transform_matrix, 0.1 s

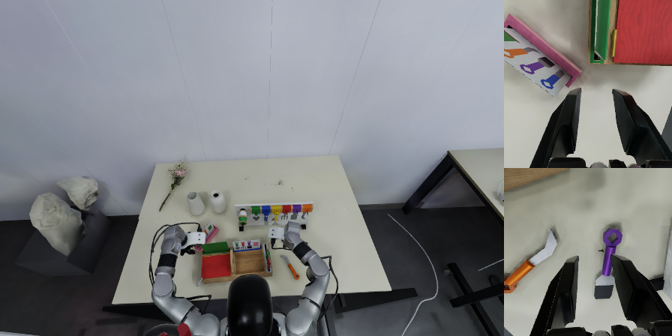R 351 -161 57, 10 6 -99, 97 -23 8, 29. L 319 249 115, 3 -23 -97, -100 -7 -1, 30. Camera -54 -19 1076, 65 0 -76, -4 -100 -3
right matrix: 0.219 0.971 0.098 0.351 0.972 -0.226 0.060 -0.161 0.081 0.082 -0.993 0.057; gripper: 0.029
left matrix: 0.067 -0.997 0.030 0.319 -0.970 -0.072 -0.231 0.249 0.232 -0.014 -0.973 0.115; gripper: 0.030

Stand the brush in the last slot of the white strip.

right matrix: 0.266 0.957 0.114 0.363 0.963 -0.259 -0.073 -0.173 -0.040 0.129 -0.991 0.056; gripper: 0.030
left matrix: 0.067 -0.997 0.031 0.318 -0.970 -0.072 -0.232 0.249 0.233 -0.015 -0.972 0.115
